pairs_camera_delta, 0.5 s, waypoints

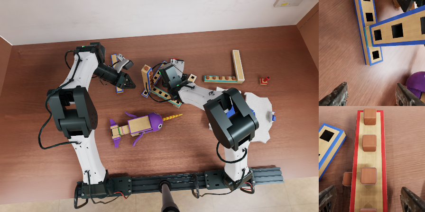R 75 -149 854, 7 -44 89, 99 11 -3, 65. L -131 -99 778, 68 30 67, 59 33 -74, 46. Camera 786, 0 -32 -95

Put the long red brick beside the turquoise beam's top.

R: position x=+1 y=+2 z=+3 rotation rx=-0.4 ry=+0.3 rz=-0.1 grip=-40 | L: position x=+0 y=+0 z=+0 rotation rx=+0.1 ry=+0.0 rz=+0.0 grip=+1
